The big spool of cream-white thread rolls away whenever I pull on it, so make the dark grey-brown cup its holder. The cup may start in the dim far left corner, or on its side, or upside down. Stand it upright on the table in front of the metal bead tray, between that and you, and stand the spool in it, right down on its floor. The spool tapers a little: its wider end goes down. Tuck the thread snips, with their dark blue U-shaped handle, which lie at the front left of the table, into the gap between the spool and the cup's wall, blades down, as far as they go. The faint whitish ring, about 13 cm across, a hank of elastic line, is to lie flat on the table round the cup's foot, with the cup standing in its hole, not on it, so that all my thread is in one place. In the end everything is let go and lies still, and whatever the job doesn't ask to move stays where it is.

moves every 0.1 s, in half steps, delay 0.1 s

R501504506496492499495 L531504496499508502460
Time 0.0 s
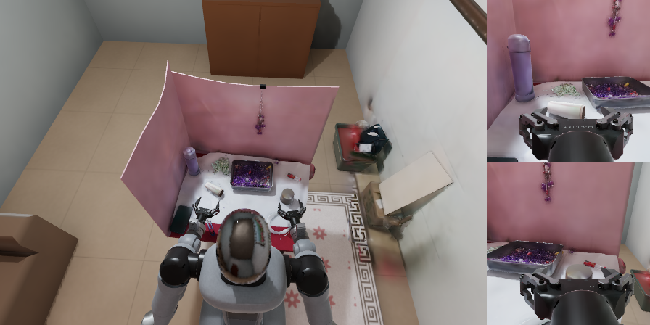C557 R564813404490525596599498510102e581791242 L458816407522529593597496478102e418788249

R503508512494486498495 L560508490498516503460
R511506518494484495500 L576508489498522503460
R509506512497490498500 L546504495499514502474e472502521
R509504512497490498500 L545506494498512503485e473504522
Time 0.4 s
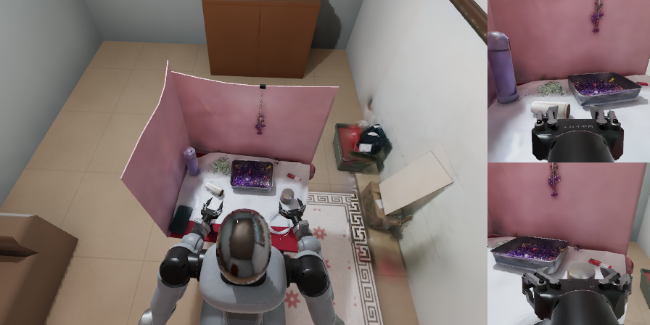C557 R563814405482529594598497519098e587791245 L469818406531531590595497468057e415788252

R505510514493486500500 L561510489496518505493
R511508518492484497500 L577508488498522503500
R510506513495490496500 L546502495499512502500
R510506513495490496500 L545506494499512502500
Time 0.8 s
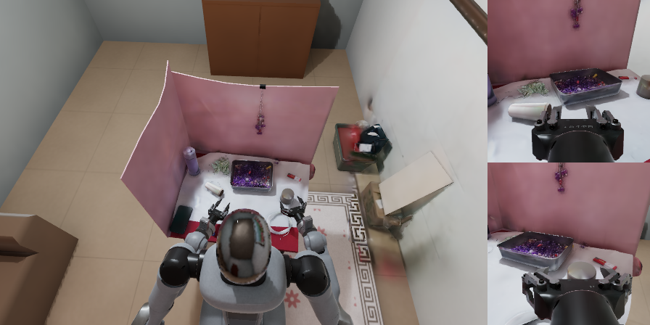C557 R564816408473533590596497529098e595791251 L481819404541534585590499457047e411790258

R505510514494486498500 L560508490498518503500
R511508518492484497500 L574510488496522505500
R509506512496490499500 L546506495498512503500
R510504513497490498500 L546506495499512502500
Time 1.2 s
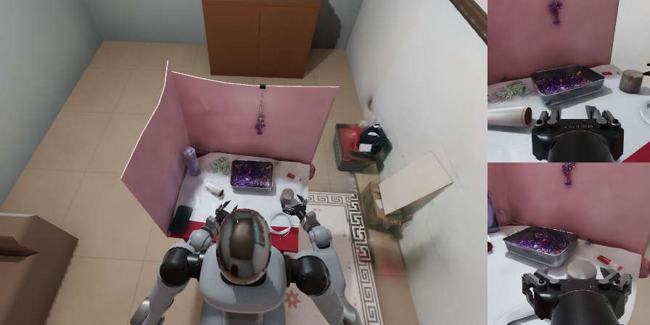C557 R564818410465537586592498538098e601791256 L491821402549536579585500448047e409793263

R506510512494486498500e548486536 L560510490498518503500
R511510518492484497500e558482546 L574510488496522505500
R507508510495490496500 L545506494498512503500
R506508512495490496500 L545504494499512502500
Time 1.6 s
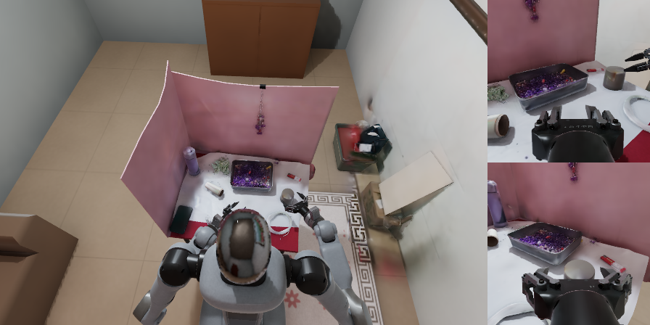C557 R566819412458541581589499546098e609788262 L503822400557539573579500438047e409796270

R503510512493484500500 L560510490498518503500
R511510518491482498500 L574510488498520503500e499522562
R510508513495490496500 L545506494498512503500
R505504506 L546508492498512503500
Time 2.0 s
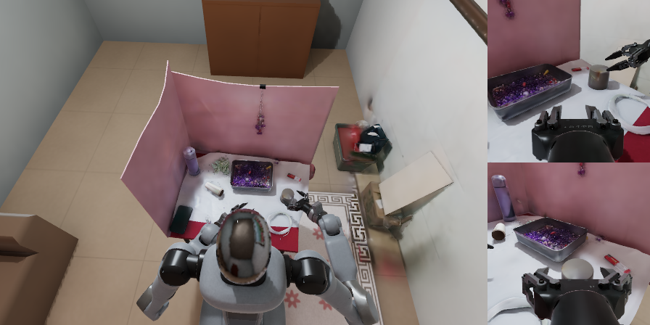C557 R566820414451545574583500555098e615786269 L514824398564541566572501430047e410800278

Re513488502 L560510490498518503500
Re516486502 L574514488498522503500
L542510497498512503500
L545514494498512503500
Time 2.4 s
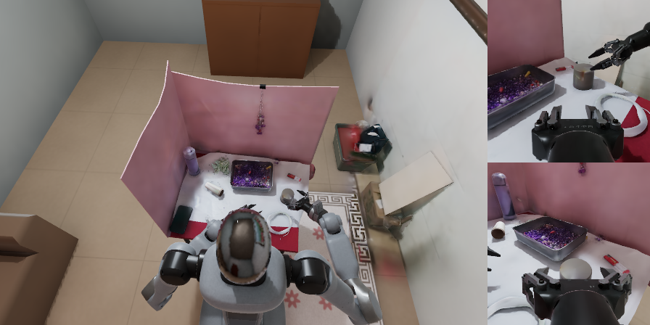C557 R566821415450546574583499556098e617785270 L525826396570543557563501423047e411803287

L560518490498518503500
L566520489498520503500e512512564
L541516496498512503500e504506548
Re515486504 L532514494498510503500
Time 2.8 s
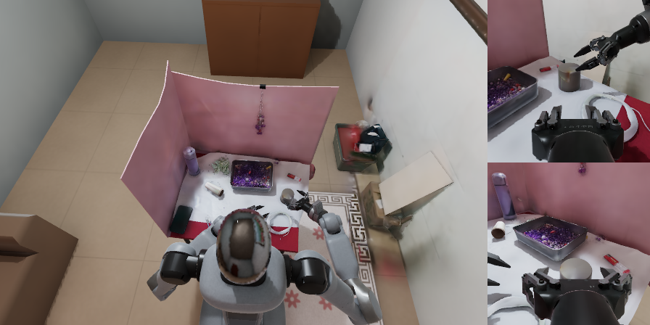C557 R566821415450546574583500556098e618784270 L536828394575545549554500416047e414805296

Re516484502 L532514494498510503500
L534514495499510502500
L527512498499508502500
L521510498499506502500
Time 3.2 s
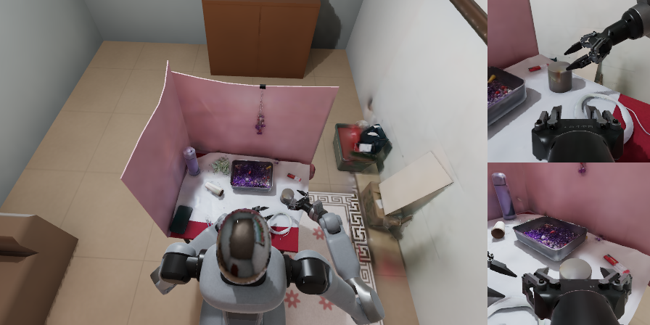C557 R567821415450546574583499556098e619783271 L542831393577547543549500413047e416806302

L517506498
L515508496500504503500e496498525
L514506498500506503500e493496530
Re513486502 L512506501
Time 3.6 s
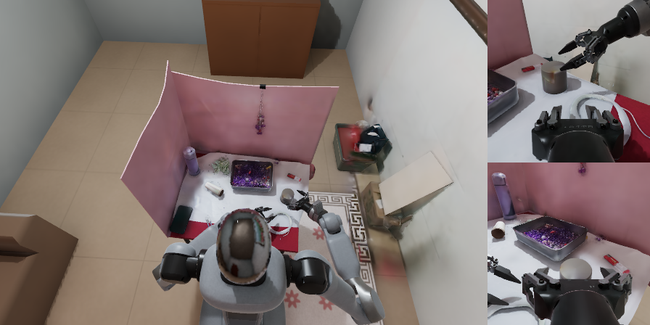C557 R566821415450546574583499556098e620783271 L546832392578548540546500411047e417806306

Re513486502 L514508498500504500500
L510504497
hold
hold
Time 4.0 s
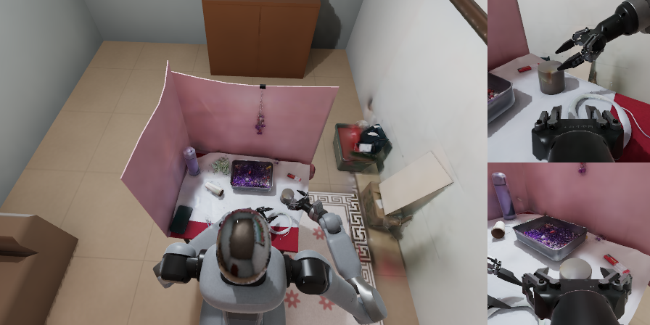C557 R566821415450546574583499556098e621781271 L548833392579548539544500410047e417806308

hold
R499504504 L502502501
R498510506 L503508502
R498512509 L503510502
R498510509 L503510502
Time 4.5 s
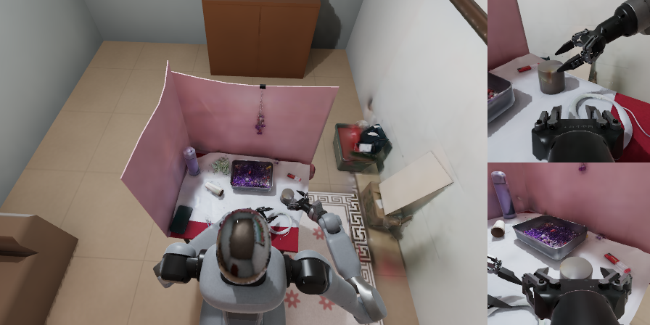C557 R566823415450546574583500556098e621782272 L548834393579548539544501410047e417806308

R498510509 L503510502
R497510510 L502510501e495496514
R497512510 L502510501e491496516
R500508510 L500508503
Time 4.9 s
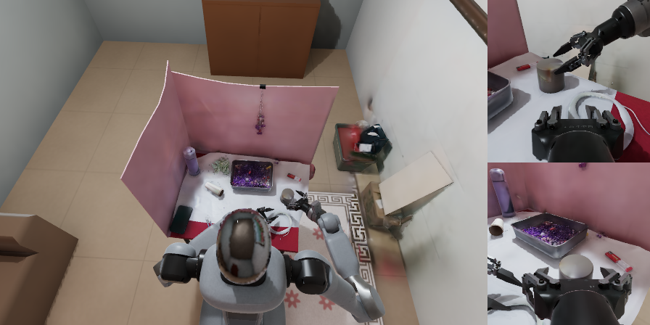C557 R566825416450546574583500556098e620783273 L549836393579548538544500410047e417806309

R498508509 L502508501
R497508510 L499508502
R496510509 L499510502
R496510509 L500510500
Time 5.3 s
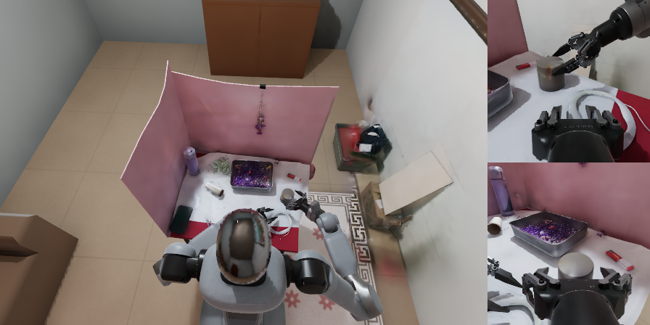C557 R565827418450546574583500556098e619784274 L549837393579548538543501410047e416806310

R496510509 L500510500e492496511
R494510511 L500510500e490494513
R498504509 L499512502
R499498504 L500516500
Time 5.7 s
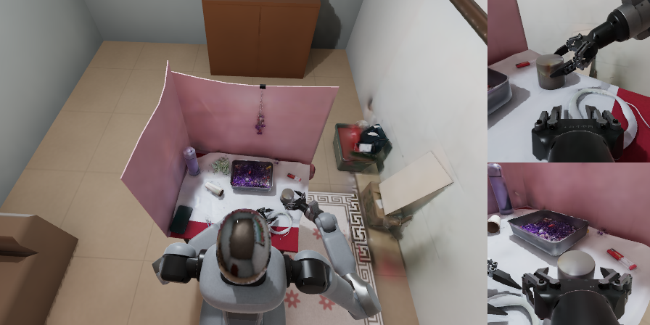C557 R564830419450546574583500556098e618786275 L549839393579548538543501410047e415805312

R500496503 L497518500
R500496503 L497518500
R500496503 L498518499
R500496503 L500520497
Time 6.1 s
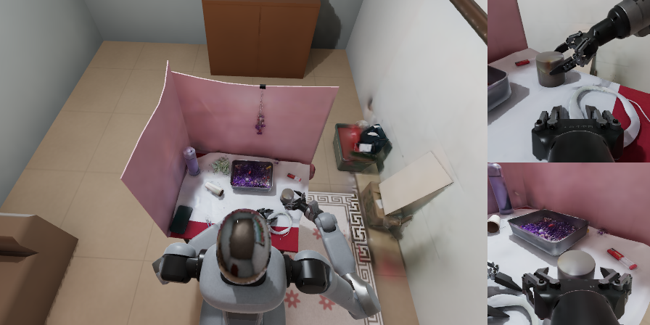C557 R564830419450546574583500556098e618786276 L549841394579547539543501410047e415805312

R500496503 L498526496e493496510
R500500500 L500500500500500500500
R500500500 L500500500
hold
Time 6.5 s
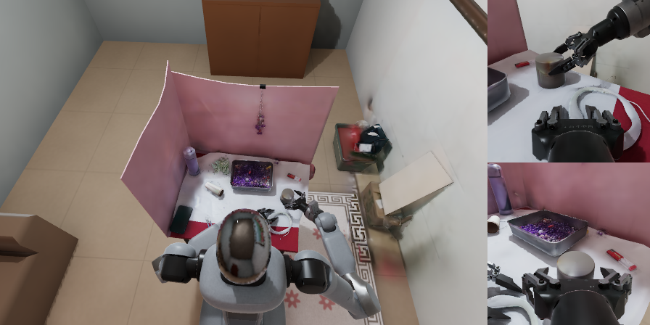C557 R564830419450545574583499556098e618786276 L550841394580546539543501410047e414805313

hold
R501502498500500500489 L500500500500500500492
R500502500500500500489 L500496500500500500492
R500502500498500499460 L500496500500500500460
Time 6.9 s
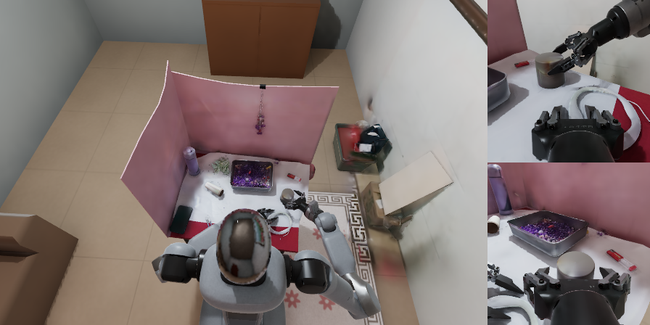C557 R564830419450545574583499556090e618786276 L550841394580547539543501410041e414805313

R501502498498500499460 L500498500501500498460
R500500500500500500460 L500498500501500498471
R500498500500500500460 L498500499500498500480
R500498500500500500460 L498502499500498500480
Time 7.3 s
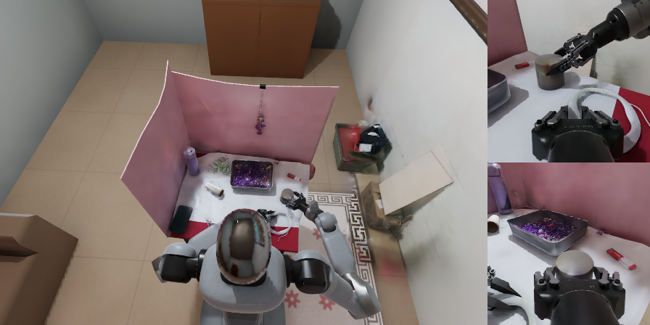C557 R564830419451546574583500556071e618786276 L550840394580546539543501410021e414805313

R500500500500500500460 L498500499500500500480
R500464500 L492472504
R500430500 L484444511
R500440503 L490448513
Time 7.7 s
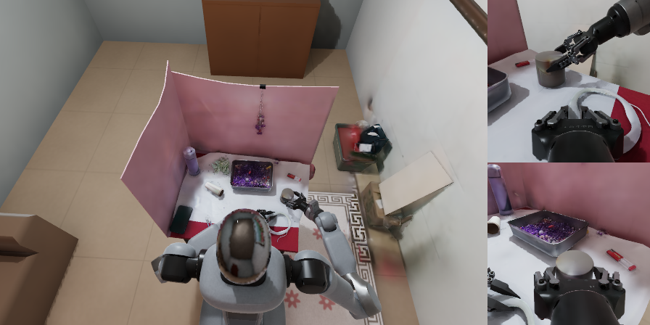C557 R564826419451546574583500556071e619785276 L548839394579547539544501410021e414804313

R499478502 L500472507
L502494501
L502496501
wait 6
R496492499497504510490 L473498512498494499490
R491484498493506520490 L445498523498488499490
